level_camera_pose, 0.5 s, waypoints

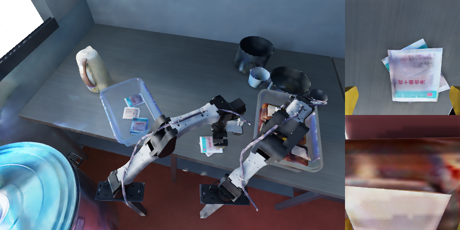R 465 804 413, 0 100 0, 95 0 -33, 75. L 210 797 423, 16 98 8, -2 8 -100, 92. Camera 890, -1 83 56, 100 1 0
R616701353500600500595500467075 L553699356516598508498508400092

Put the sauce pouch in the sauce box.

R616696353499600499595501468083 L545703352502600499501499400094
